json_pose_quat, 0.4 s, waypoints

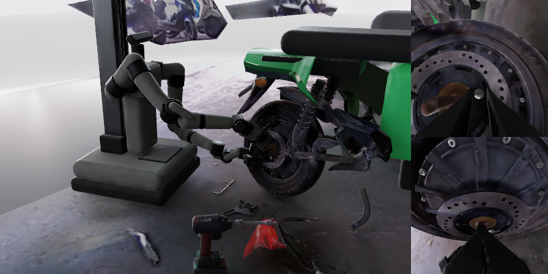R 594 104 293, 31 82 -48, 76 -52 -38, 0. L 585 107 205, 96 22 -16, -14 -12 -98, 22. Camera 927 -1647 956, -33 88 -34, 94 35 0
{"right": {"position": [0.594, 0.104, 0.293], "rotation": [0.374, -0.802, -0.315, -0.343], "gripper": 0.000}, "left": {"position": [0.585, 0.107, 0.205], "rotation": [0.486, -0.617, 0.449, -0.426], "gripper": 0.022}}

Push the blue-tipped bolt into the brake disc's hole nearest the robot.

{"right": {"position": [0.592, 0.098, 0.284], "rotation": [0.369, -0.808, -0.311, -0.338]}, "left": {"position": [0.554, 0.066, 0.219], "rotation": [0.494, -0.596, 0.462, -0.432]}}
